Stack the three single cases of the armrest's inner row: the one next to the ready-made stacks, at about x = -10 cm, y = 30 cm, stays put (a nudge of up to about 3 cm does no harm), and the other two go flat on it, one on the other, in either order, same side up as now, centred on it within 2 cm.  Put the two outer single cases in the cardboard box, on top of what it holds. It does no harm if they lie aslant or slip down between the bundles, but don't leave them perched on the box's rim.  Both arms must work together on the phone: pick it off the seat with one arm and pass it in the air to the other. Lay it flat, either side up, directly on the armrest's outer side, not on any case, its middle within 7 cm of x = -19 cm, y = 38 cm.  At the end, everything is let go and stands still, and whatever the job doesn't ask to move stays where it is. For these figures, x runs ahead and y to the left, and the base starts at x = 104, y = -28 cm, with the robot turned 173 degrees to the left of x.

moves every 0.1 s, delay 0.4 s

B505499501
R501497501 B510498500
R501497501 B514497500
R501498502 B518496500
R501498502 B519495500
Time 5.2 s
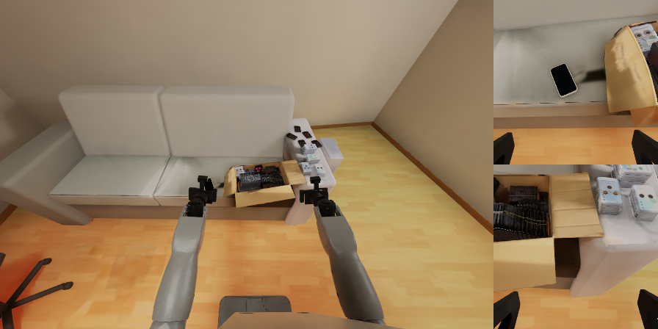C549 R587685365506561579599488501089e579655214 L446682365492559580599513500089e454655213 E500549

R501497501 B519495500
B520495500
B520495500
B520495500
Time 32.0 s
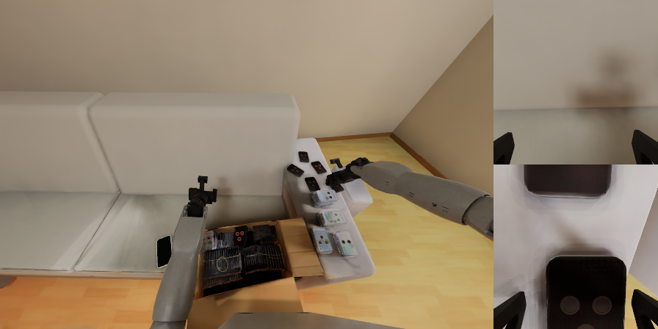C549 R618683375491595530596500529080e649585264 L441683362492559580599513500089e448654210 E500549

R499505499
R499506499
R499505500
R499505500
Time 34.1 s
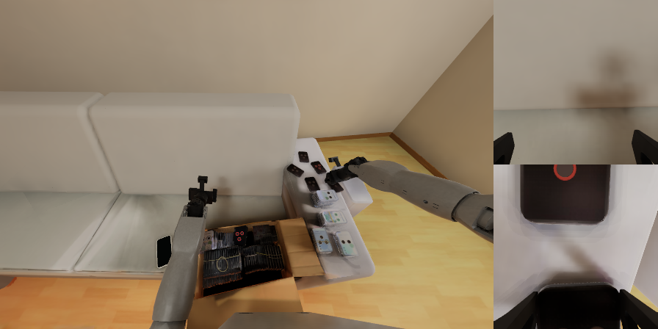C549 R617685379488594532596503528060e646587266 L441683362492559580599513500089e448654210 E500549

R502470500
R503462501
R504470504
R503483503
R500494500
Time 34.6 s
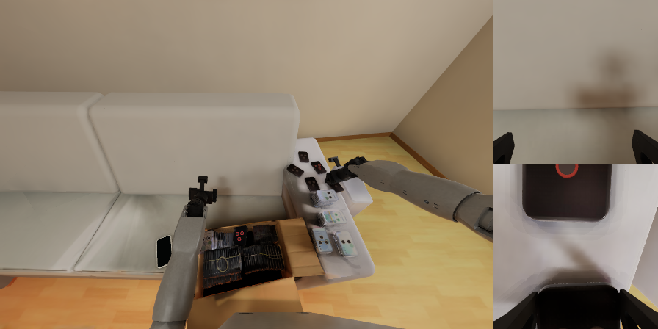C549 R617684378490594531596501529060e647586266 L441683362492559580599513500089e448654210 E500549

R500499497
R499498499
R499497500
R499497500
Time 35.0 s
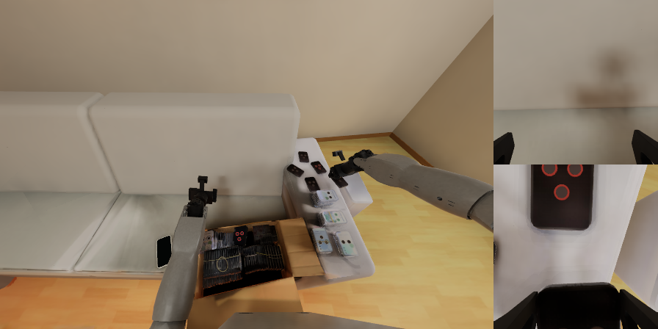C549 R618675380490594533596500528060e649582265 L441683362492559580599513500089e448654210 E500549

R499498499
R500498500
R500498500
R500498500
R500498500
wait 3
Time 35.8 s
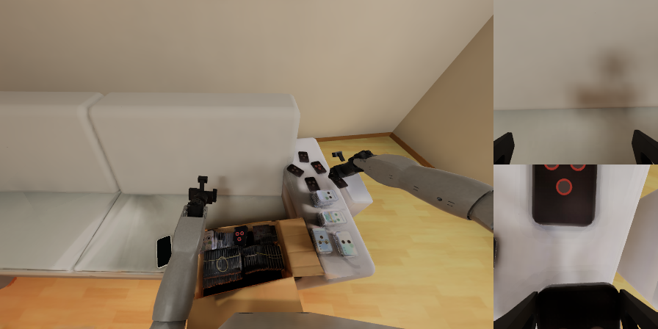C549 R618675379489594532596501528060e650582264 L441683362492559580599513500089e448654209 E500549

R500498500
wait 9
R496486497500499500490 L493498496499499499500
R492474493500497500490 L486499491498498499500
R479462482501493500490 L468499480495495498500
R471454476502490500490 L457500470493493497500
R459467466501486500490e516477485 L448500464493492496500
R454484460500485499490e511483489 L448501463492492496500
R451494458501484499490 L452502460492493496500
R447497458501484500490 L454501459492493496500
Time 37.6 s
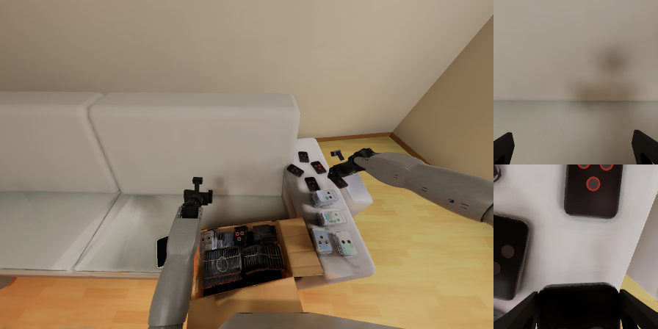C549 R611667373487594531594501535060e653579261 L433682357490562577599511504089e447654207 E500549

R448499458501484500490 L457502454492493496500
R449500457500484500490 L459503451492493496500
R450501457500485500490 L465504447493493496500
R449499458500485501490 L463504441491493497500e432468447
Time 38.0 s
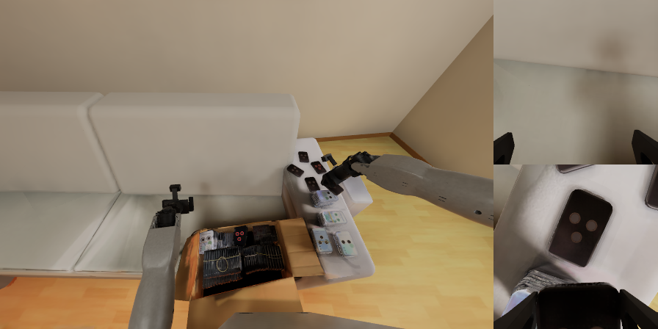C549 R592661358482594528584501554060e657574257 L412683343485571569599507515089e442653199 E500549

R448499458501484500490 L460504432491493499500e444465443
R445500457501483500490 L463505429491494498500e459465443
R443500455500483500490 L471505430492494498500e474468445
R444500456500484500490 L478508432492494497500e485469448
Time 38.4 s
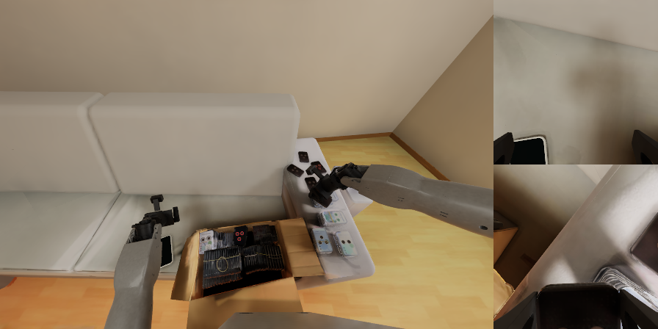C549 R572661342476594523571501570060e657575256 L399684327485577562597500524089e432649187 E500549

R444500457500484500490e484517516 L484507443493495498500e488472457
R444500456500484501490e481519518 L488505455495497498500
R444503454499484501490 L492502472497498499500
R445504454500483500490 L494499486
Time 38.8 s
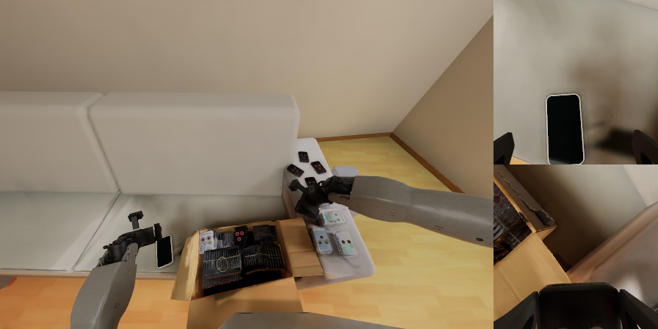C549 R552661325472594518554500584060e654577259 L387685304482583553595501532089e418639170 E500549

R447514460501484500490 L499497496e478482493
R449525462500486501490 L501498499e471479495
R459539471500490501490 L499498497
R470552476499493500490 L495496499
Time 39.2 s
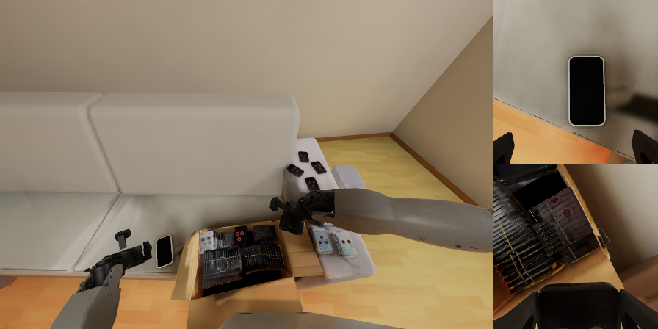C549 R532663308469594511535500593060e647584266 L382688288481587546593502536089e415632158 E500549

R481550484500496500490e479534497 L499498501e480485500
R487542491e484531490 L501499501e475481500
R492529494500499501490 L500498500
R495520492 L494496499
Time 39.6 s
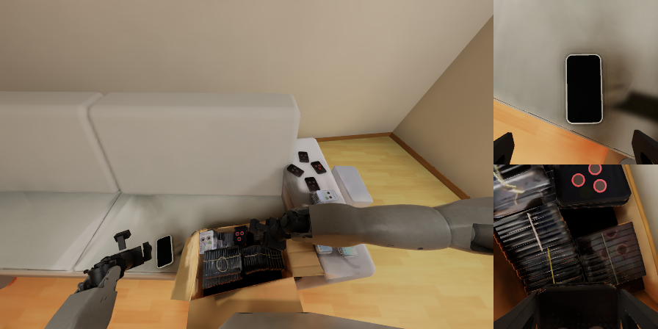C549 R515675294467594506519500598060e636593274 L382688288483587546593500536089e408627156 E500549

R496506499e497508495 Le486488500
R496499503e499506495 L504501499e485487500
R498499501 L500498500
R501501496 L496496500
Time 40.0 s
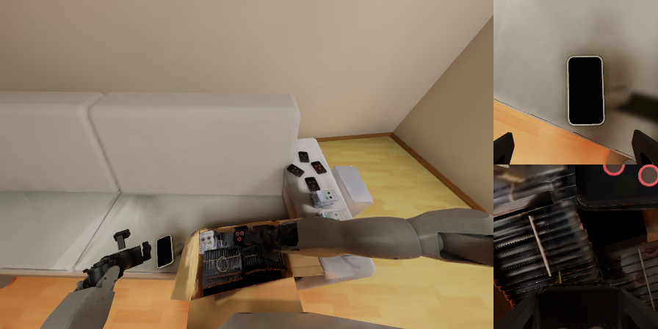C549 R512691290468595505516500599060e631603273 L382687288482587546593501536089e402623156 E500549

R501500498
L502499500
hold
hold
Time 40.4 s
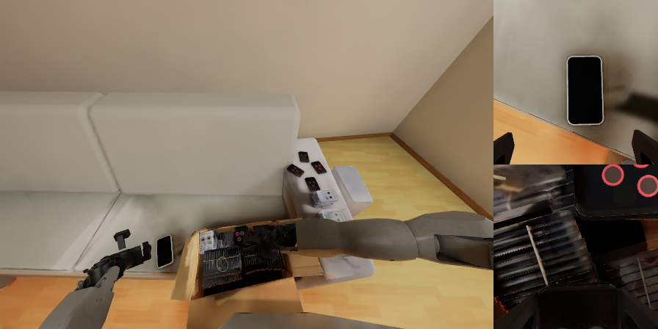C549 R510691291466594506516499599060e630605272 L382688288482587546593500536089e400621156 E500549

hold
hold
hold
R499502500
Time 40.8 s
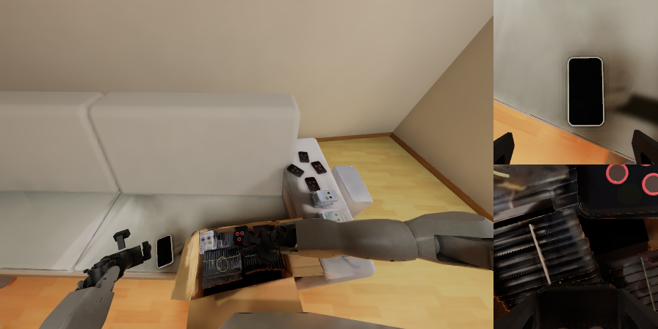C549 R510691291466594506516500599060e630605272 L382688288482587547593500536089e400621156 E500549

R500505500
R500506500
R499505498e499509491
R497505499e498511490
R499507497
R502509496
R499505500
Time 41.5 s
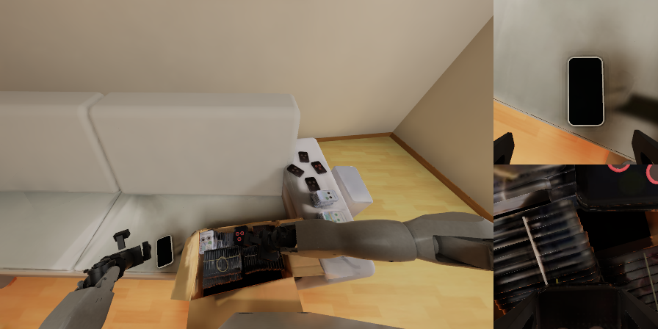C549 R511693291467594506515499599060e630606271 L382688288482587547593500536089e400621156 E500549

R500500500
R500500500
hold
hold
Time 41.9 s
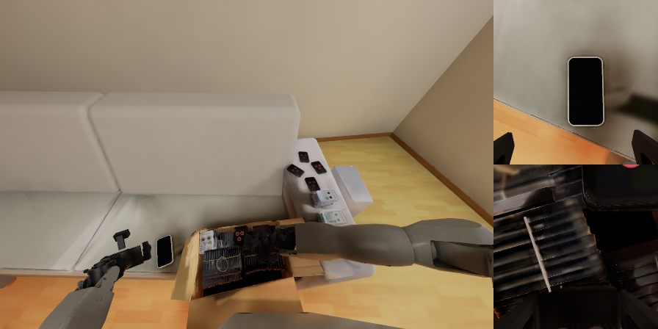C549 R511696290467594505515500599060e629609269 L382688288482587547593500536089e400621156 E500549

hold
R500500500500500500517
R500500500500500500517
R500500500500500500516
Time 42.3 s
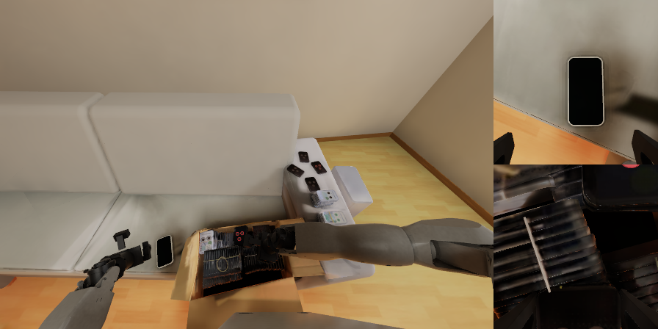C549 R511696290467594505515500599060e629609269 L382688288482587547593500536089e400621156 E500549

R499500497
R499500496
R499500496
R499500496
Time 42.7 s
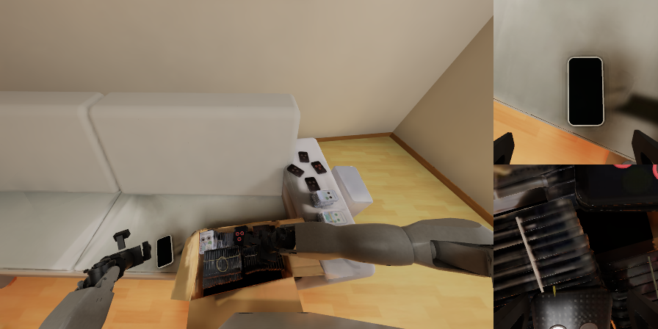C549 R511696292467594507516498599074e629609269 L382688288482587547593500536089e400621156 E500549

R501487498
R504474501498501500500
R507452506499502501500
R512436516501503500500
R519431524501505500500
R523430528501507500500e523440518
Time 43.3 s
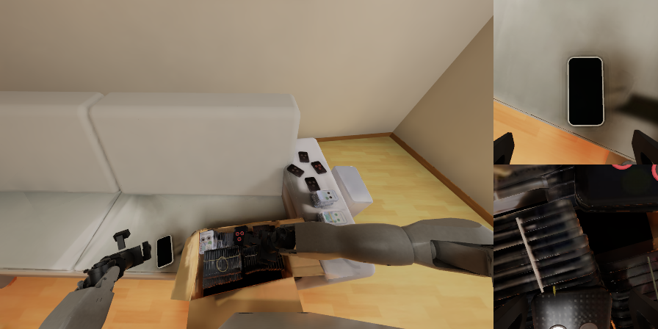C549 R511694290467594505515500599075e630608269 L382688288482587547593500536089e400621156 E500549

R534437542502511500505e529446503
R546445554502515500505e534453490
R555466561503518500500e533465480
R556486560503518500500
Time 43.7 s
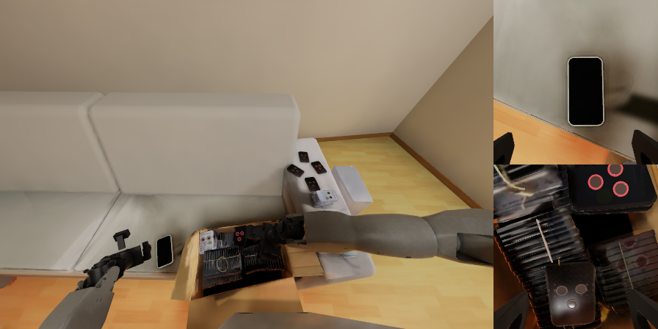C549 R514676293466594505519502598075e636598271 L382688288482587547593500536089e400621156 E500549

R552500550500517500500
R548501547499516501500
R546496552501517502500
R547496552501517501500
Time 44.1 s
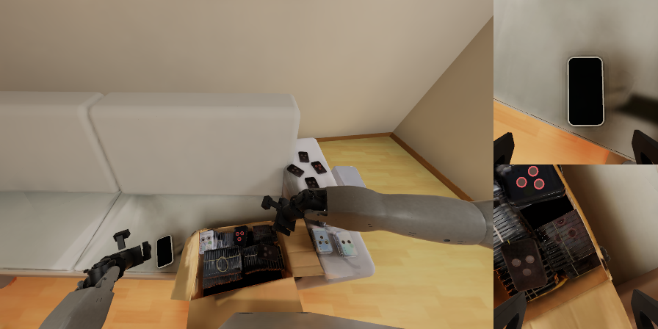C549 R529660313468593515538498593080e645584269 L382688288482587547593500536089e400621156 E500549

R549496551501517501500
R548497551501516501500
R547496552501516501500
R547496552501517501500
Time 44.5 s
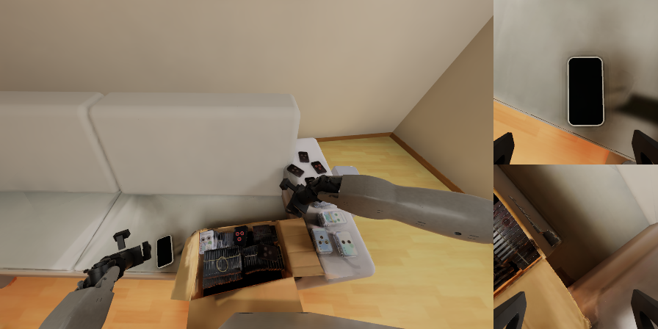C549 R548661332471593521557499582080e651580264 L382688288482587547593500536089e400621156 E500549

R546495552501517502500
R545495552501516502500
R545496552501516501500e493493513
R541495552501516501500e490493517
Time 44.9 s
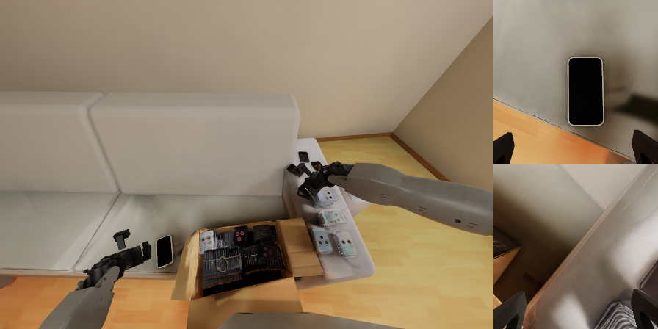C549 R567662351476593529574499567080e652579262 L382688288482587547593500536089e400621156 E500549

R540496555502515501500
R540500555502515502500
R536516547501512502500
R531528541501510502500
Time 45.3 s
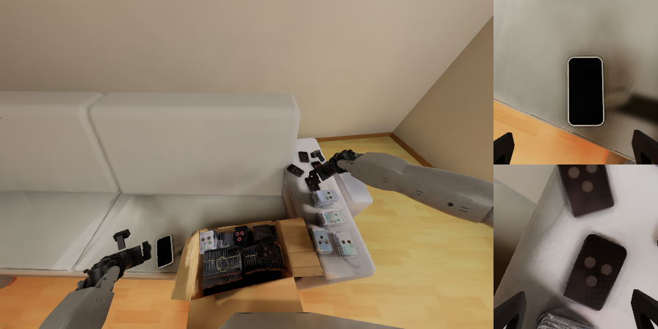C549 R586662371483592534588499548080e651578265 L382688288482587547593500536089e400621156 E500549

R521533531500507501500
R513536520499504501500
R504525512
R500513509
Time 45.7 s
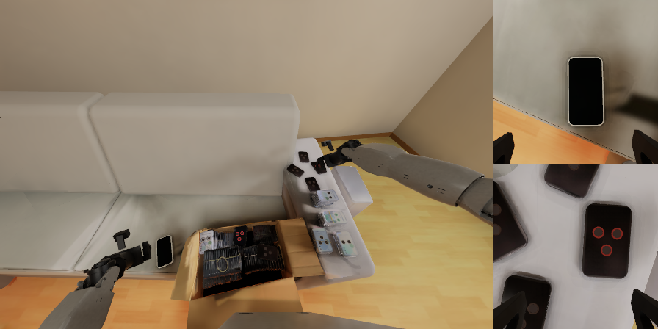C549 R604665391489591540595499530080e644580273 L382688288482587547593500536089e400621156 E500549

R498503505
R498497504
R498495503
R498495502
